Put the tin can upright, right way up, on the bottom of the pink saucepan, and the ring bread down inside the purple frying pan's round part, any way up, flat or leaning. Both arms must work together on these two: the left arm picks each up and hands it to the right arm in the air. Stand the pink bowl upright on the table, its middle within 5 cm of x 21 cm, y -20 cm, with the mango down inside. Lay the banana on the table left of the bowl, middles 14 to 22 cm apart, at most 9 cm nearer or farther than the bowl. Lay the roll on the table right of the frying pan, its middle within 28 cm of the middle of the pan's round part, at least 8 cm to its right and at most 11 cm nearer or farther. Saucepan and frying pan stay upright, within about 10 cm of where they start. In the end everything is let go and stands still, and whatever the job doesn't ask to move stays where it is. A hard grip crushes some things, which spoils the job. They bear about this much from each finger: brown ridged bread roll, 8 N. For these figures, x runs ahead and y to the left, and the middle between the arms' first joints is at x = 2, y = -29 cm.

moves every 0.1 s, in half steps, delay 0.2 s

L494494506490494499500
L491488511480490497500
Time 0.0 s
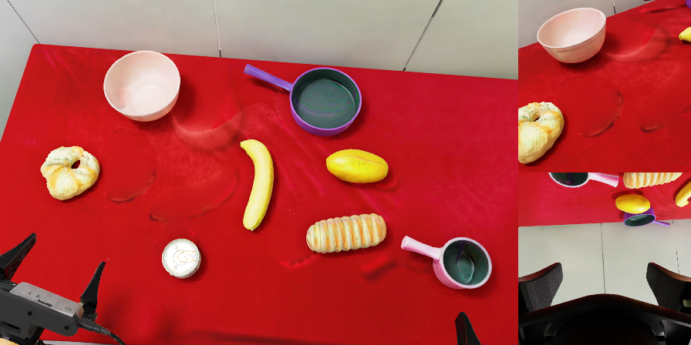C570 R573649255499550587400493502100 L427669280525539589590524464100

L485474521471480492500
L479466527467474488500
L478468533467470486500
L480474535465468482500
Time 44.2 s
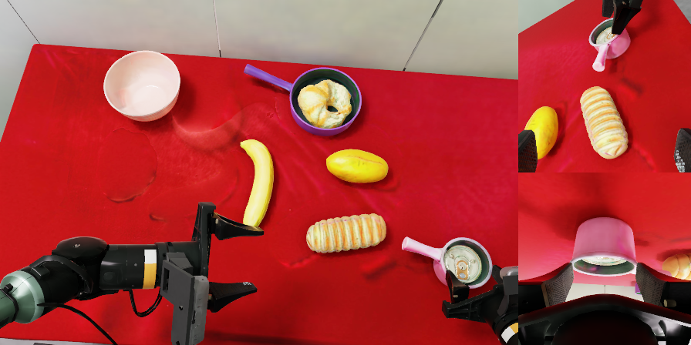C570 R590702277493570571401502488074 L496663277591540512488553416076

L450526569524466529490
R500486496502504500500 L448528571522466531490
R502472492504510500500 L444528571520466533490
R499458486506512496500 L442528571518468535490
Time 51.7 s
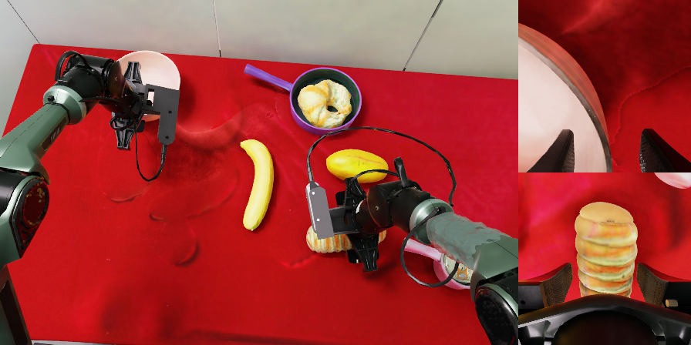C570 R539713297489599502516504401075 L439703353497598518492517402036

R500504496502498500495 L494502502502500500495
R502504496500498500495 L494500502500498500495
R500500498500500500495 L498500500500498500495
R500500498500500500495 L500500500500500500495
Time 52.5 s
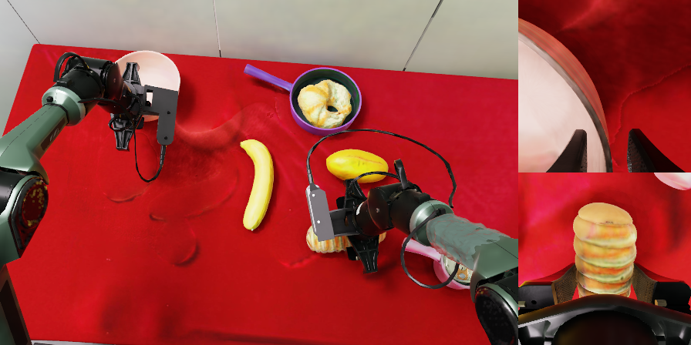C570 R540714296489599503517505401061 L438703353497598518492518402022

L500500500500500500495
L500500500500500500495
L500500500500500500495
L500500500500500500495
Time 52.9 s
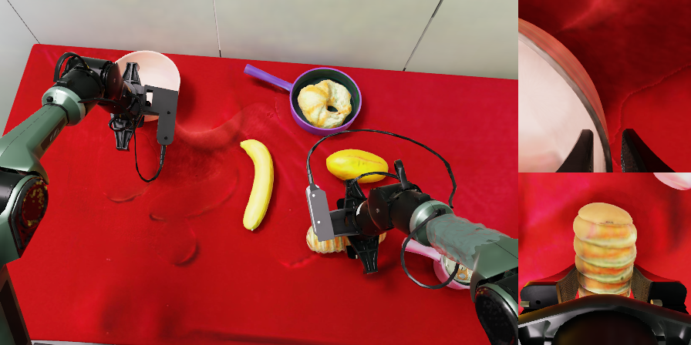C570 R540714296489599503517505401056 L438703353497598518492518402015

L500500500500500500495
L500500500500500500495
L500500500500500500495
L500502498498500500495
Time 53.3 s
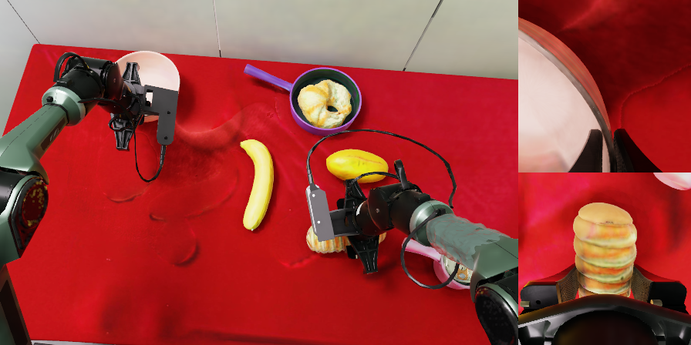C570 R540714296489599503517505401056 L438703353497598519492518402006

L502502496
hold
L502502498498500500509
hold
R500488500 L502488498
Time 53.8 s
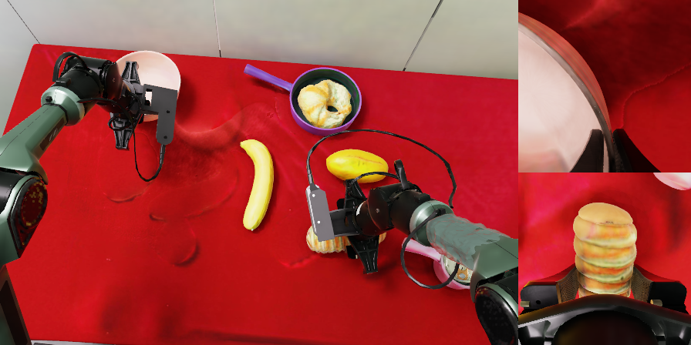C570 R540714296489599503517505401056 L438703354497598519492519402005

R500476500 L500476500
R500460500 L500458500
R498444504 L500442500
R496440508 L500432504
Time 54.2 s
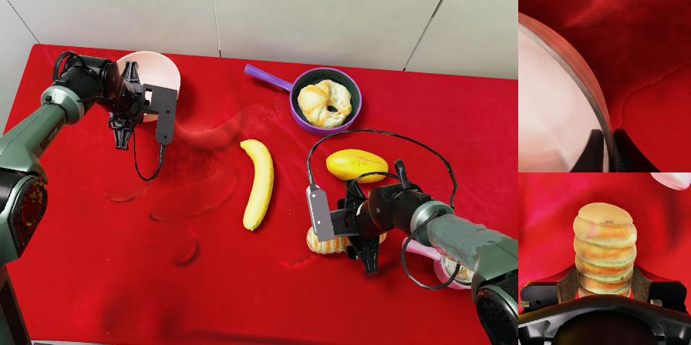C570 R540713296489599502517504401056 L438703353497598517492517402005

R497440510 L502426508508500500500
R499458510 L503442510508500500500
R498474508 L502460508508500500500
R499484510 L502472508506500500500
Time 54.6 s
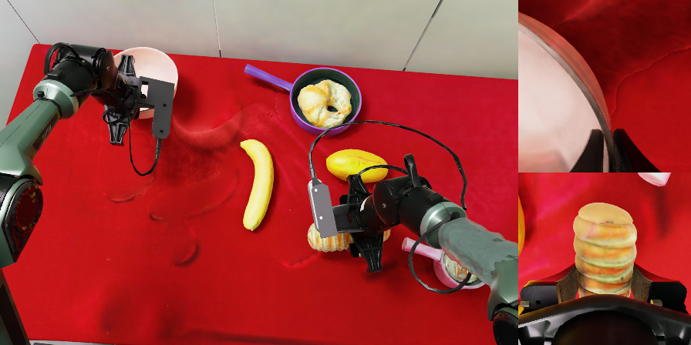C570 R539705295489599501516503401056 L438696352497599516492515402005

R499486510 L502476508
R499486512 L500476508
R499486512 L501476510506500500500
R499490510 L500480508
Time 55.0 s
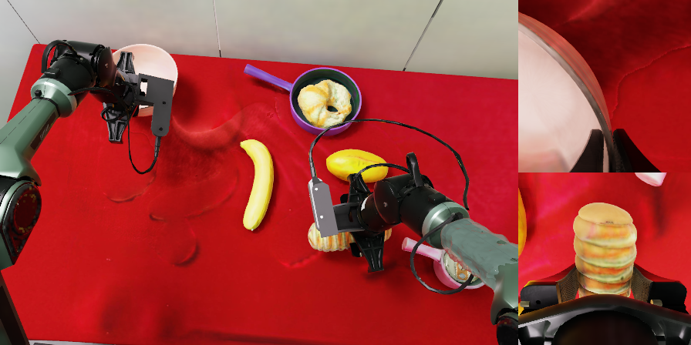C570 R539704295489599501516503401056 L438694352497599516492516402005

R498494504 L500486506
L500494502
hold
hold
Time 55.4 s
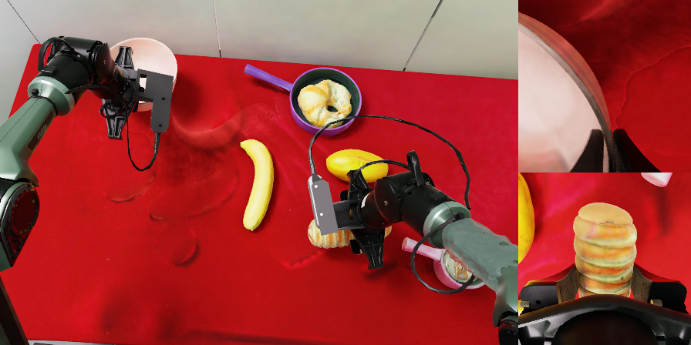C570 R539703296489599503517505401056 L438692353497598519492518402005

hold
hold
hold
hold
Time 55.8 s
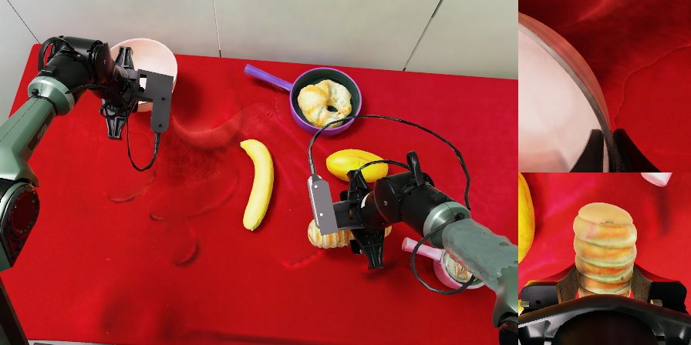C570 R539703296489599503517505401056 L438692353497598518492518402005

R511484517504508502500 L508502471498502500500
R524466533506518504500 L517502441494506500500
R522470529506516502500 L515504449496506500500
R528470534506520502500 L519506445496508500500
R532470538506522502500 L521508439498508500500
R539466546506526504500 L526508424496510500500
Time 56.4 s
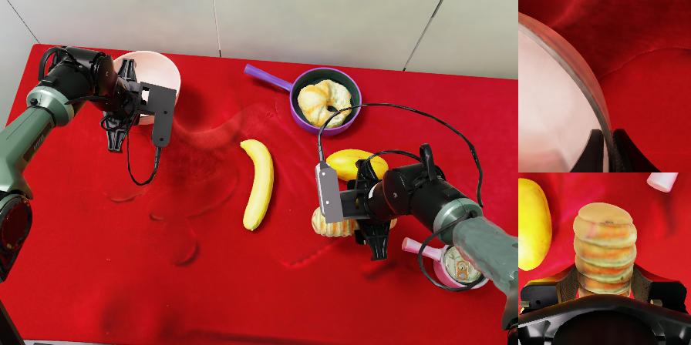C570 R541698300488599507510508401056 L440691345497599515489514402005

R532472536504520502500 L521506443498508500500
R534480540502520502500 L521506443498510500500
R539486546502524502500 L520506437500510500500
R545488556500528502500 L524508423498512500500
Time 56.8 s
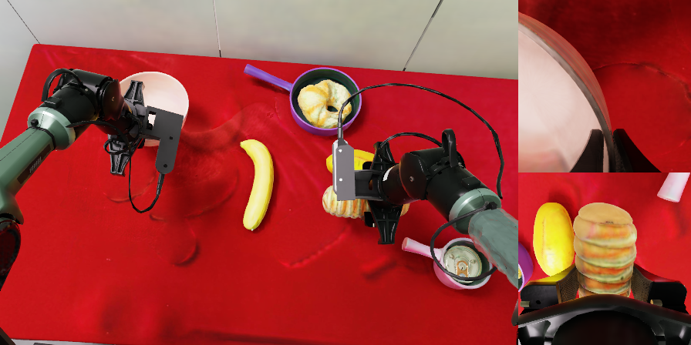C570 R546693307488599512498512401056 L443691334497599512484512402005

R534498542498522500500 L519508441498510500500
R536506542496520500500 L519508441500512500500
R543512548496522500500 L520508435500512500500
R551514557496526500500 L526510422500516500500
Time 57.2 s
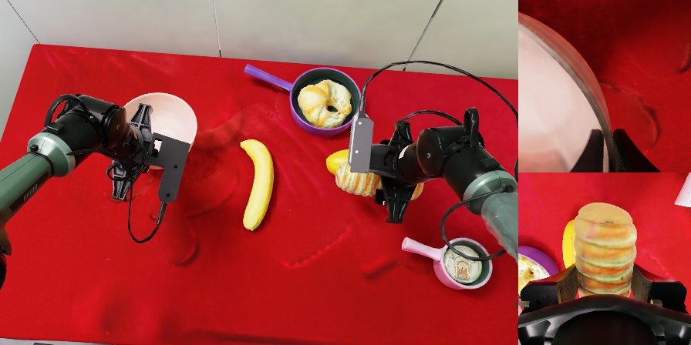C570 R551690315489598515486513402056 L447691323497599511478510403005

R541512544496522500500 L519510441500512500500
R541518544494522500500 L519508441502514498500
R543524548492522500500 L520508435502516498500
R549528557492526500500 L526510422502520498500
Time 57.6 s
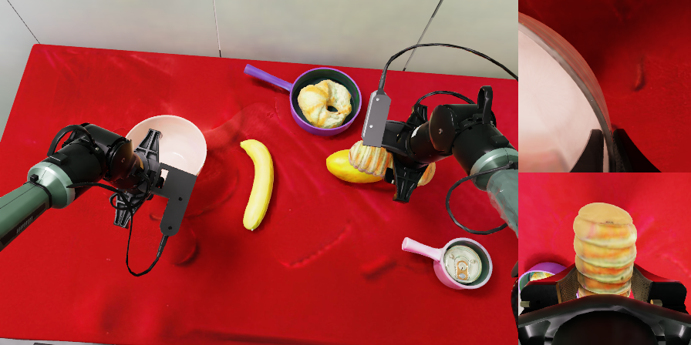C570 R558690324490598516474513404056 L450692311498599511470510405005

R538524542494520500500 L519510441500516500500
R536532538494518500500 L519508441502516498500
R538540540492518500500 L522508435504520498500
R543548548492522500500 L526510420504524498500
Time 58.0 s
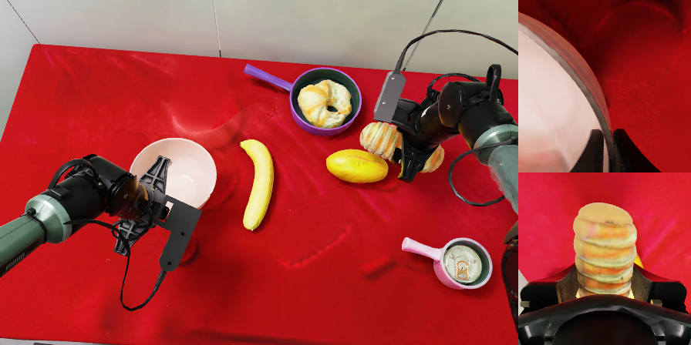C570 R563692332492599515463510408056 L453692300499599511461510409005

R534540532492516500500 L519510441502518498500
R530544528494514500500 L517510441502520498500
R528552528492514500500 L520510435504524496500
R530556530494516500500 L522510427504528496500
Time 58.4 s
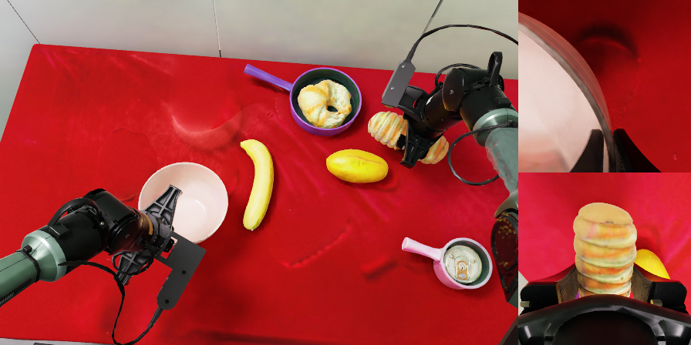C570 R568698339493599513454508412056 L457692289502599513450512414005

R527562524494514500500 L522516429504528496500
R523558515494510500500 L520520437504526496500
R517552513496506500500 L517522447504522496500
R513536509 L510516467502514496500
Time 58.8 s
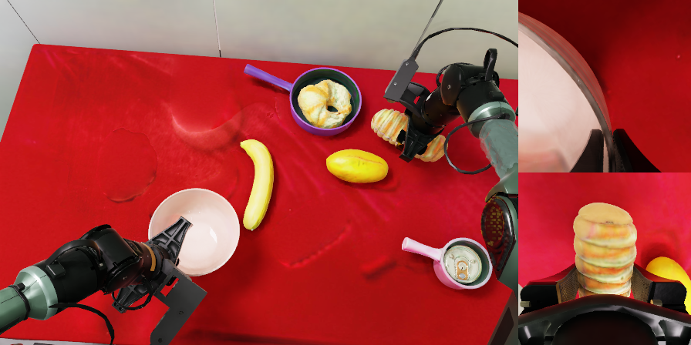C570 R572705343493599510448505415056 L460693278506599514437515423005

R510528507 L507520480502508496500
R508526508 L507524486502508498500
R508528508 L507528484502508498500
R508528506 L505528486500506498500
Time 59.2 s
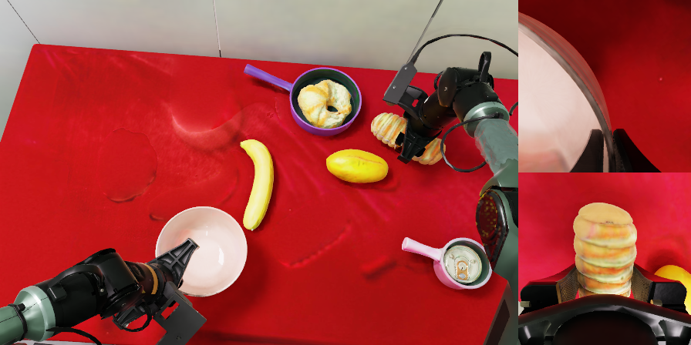C570 R573710344493599508447503415056 L462695272509598515431517429005

R508524504 L499524490
R508518502 L498524494
R508514502 L498526494
R508514502 L500530494
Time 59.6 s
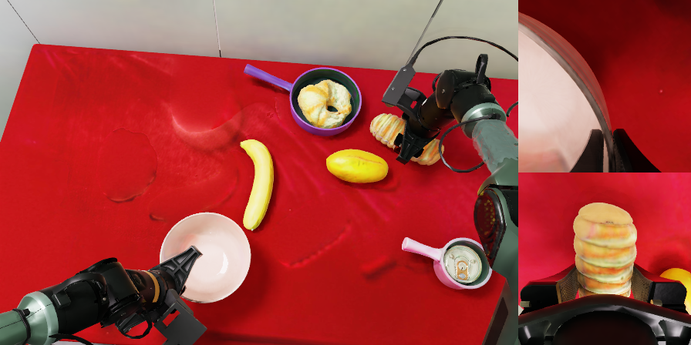C570 R573712344494599509447504415056 L463697271511598516430519431005

R508514500 L500530494
R508514500 L498526494
R506512500 L498520494
R502510498 L498516494
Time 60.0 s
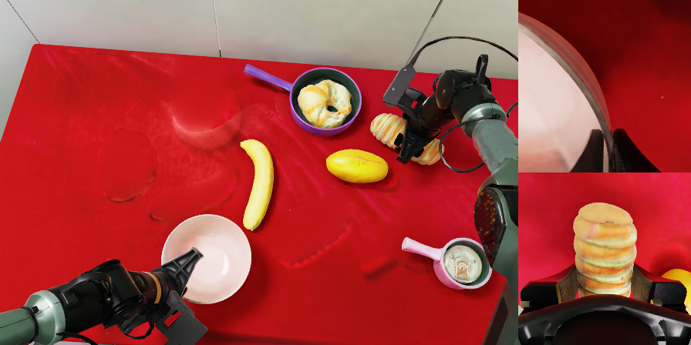C570 R573712345494599509446504416056 L463700270511598516429519432005

R500506498 L498514494
R500504498 L496512494
L496512494
L498510494
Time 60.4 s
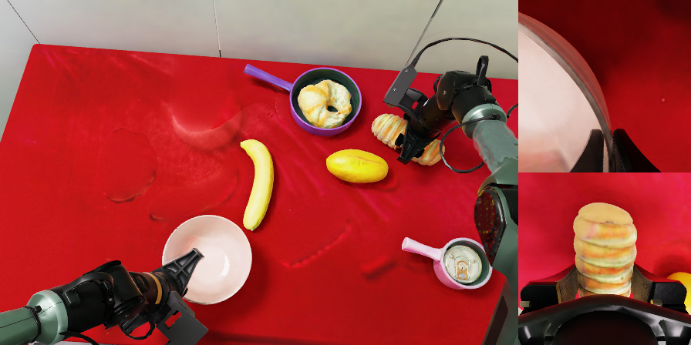C570 R574713345494599509446504416056 L463701270511598516429519432005

L498506498
L500502498
hold
hold
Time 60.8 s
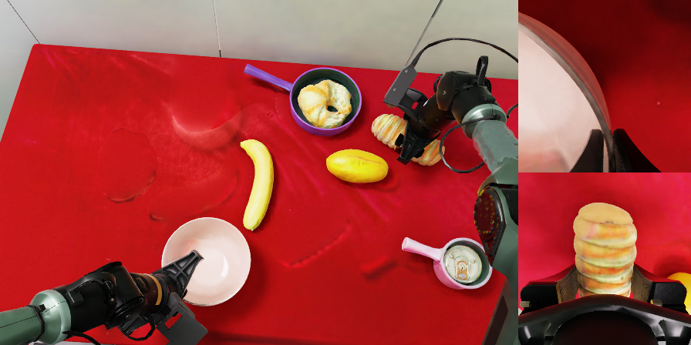C570 R574713345494599509446504416056 L463702270510598515429518432005

R500500498500502500526 L500500500500500502529
R500500498500502500526 L500500500500502502529
R500500500500500500514 L500500500500502500517
hold
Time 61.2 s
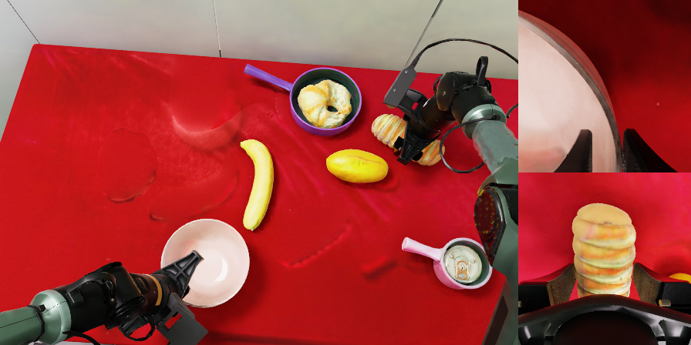C570 R574714345494599509446504416074 L463702269510598515429518432024

R500496502
hold
hold
R500478500 L498480498
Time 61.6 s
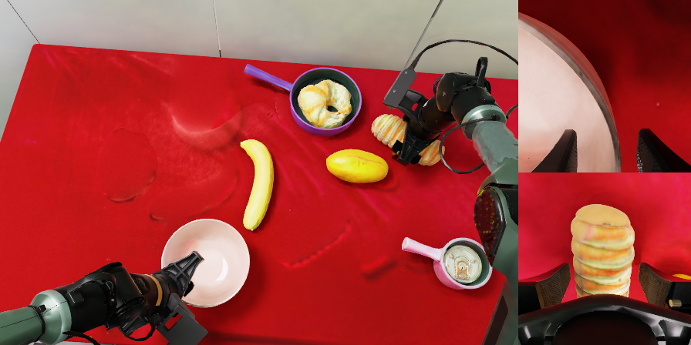C570 R574714344494599509446504416081 L463702269510598515429518432033

R500460498 L496460494
R500436492 L496440494500494500500
R497414488502498502500 L496430494498490500500
R485416483502492508500 L502436504496480500500
R473426477503486512500 L507446514496472500500
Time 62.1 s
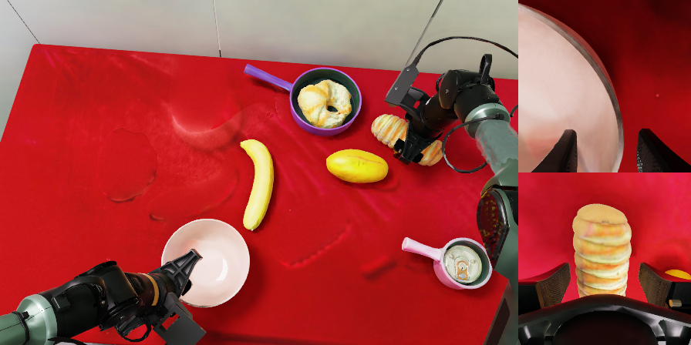C570 R574709344494599509446504416081 L463696269511598516430519431033

R452450465503478520500 L513462525494462498500
R433470452502474528500 L518470533494456498500
R421482446504472532500 L520480537494454498500
R417486447508472532500 L518486537494454498500
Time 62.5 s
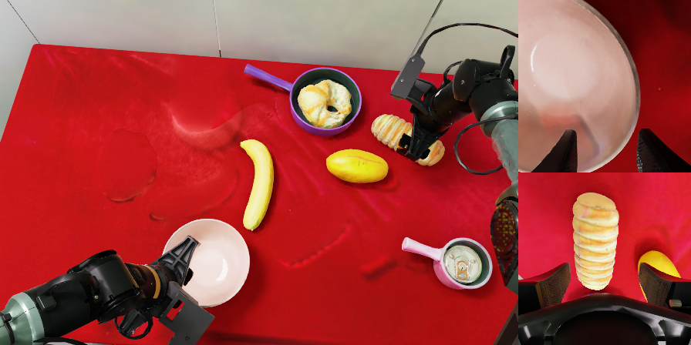C570 R570699340486599510452502412081 L465688272510598515442518421033

R436486464509478524500 L512492527496464500500
R436486468511478523500 L514494529494464500500
R430486466513478523500 L516494535492460500500
R445488475511484517500 L520496541492452500500
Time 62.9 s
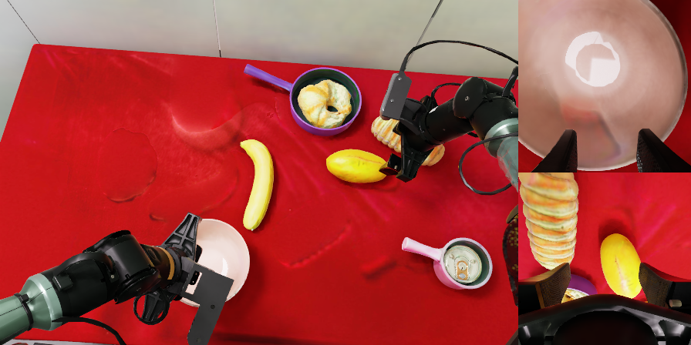C570 R559698332470595508464497407081 L469686277509599514462517409033

R465488488507490510500 L522498543492448500500
R484488499504496504500 L524502543492448500500
R490490501 L522504543492450500500
R492490500 L523504545492450500500
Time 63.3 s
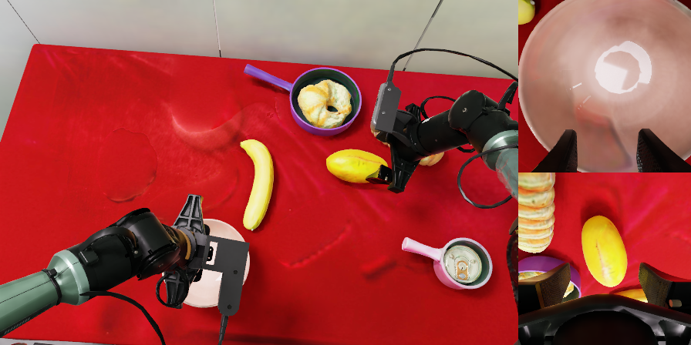C570 R552698328461592509471497404081 L473686283507599511486512402033

R492490498 L523504545492448500500
R492492498 L523504545492448500500
R494496498 L523504545494448500500
L523504545494448498500
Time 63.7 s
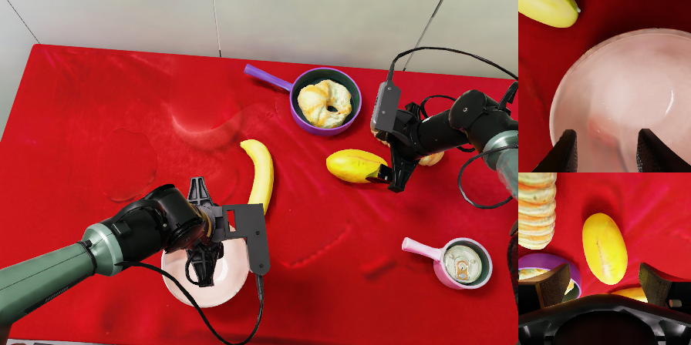C570 R552697328461591510472499404081 L479688290505600508514507401033

L523502545496448498500
L523502545496448498500
L523502545496448498500
L525504545496450496500
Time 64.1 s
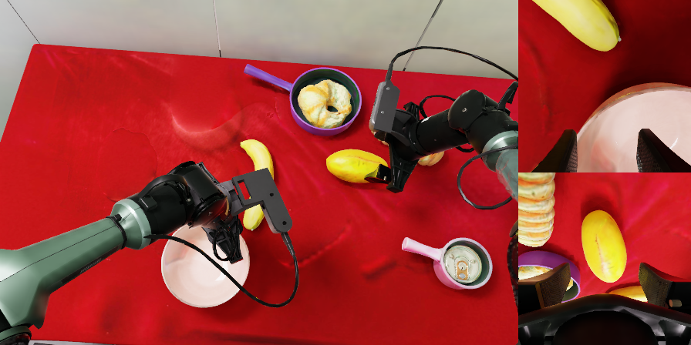C570 R551696328461591510472499404081 L483689297504600506542504409033

L523504545496450496500
L523506545498450496528
L523508545498448496528
L522510543496448498515
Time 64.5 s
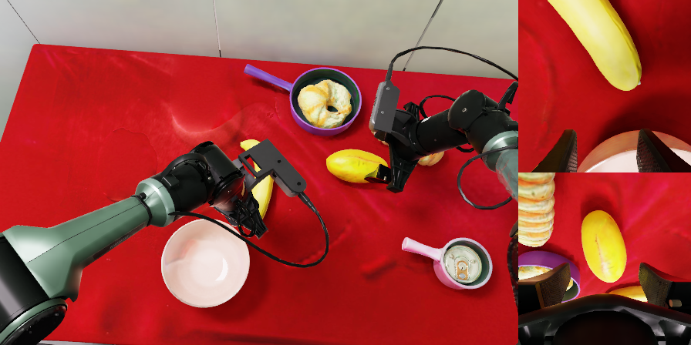C570 R551696328461591510472499404081 L488691305505600505565500424040

L520512543496448498500
L520516543496448498500
L518516541496450498500
L512510529498466498500
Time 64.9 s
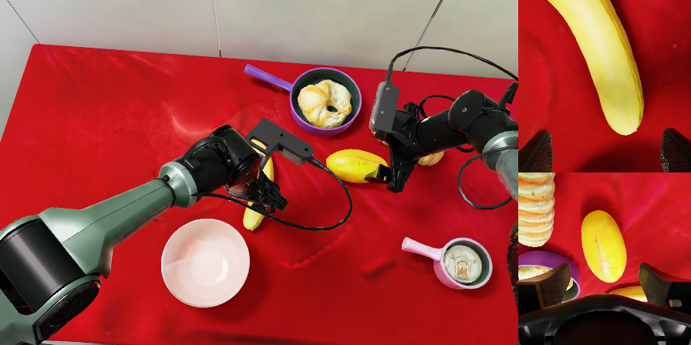C570 R551696328461591510472499404081 L493694311506600504584497446061

L509506526500470498500
L509506524500472500500
L509504526500470500500
L505504522500476500500
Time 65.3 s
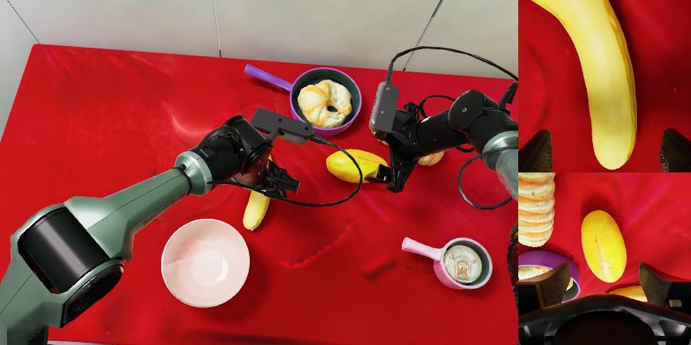C570 R551696328461591510472499404081 L497697316507600504593495464061

L501502518500480500500
L501500518500482500500
L503500518500482500500
L503500518500482500500
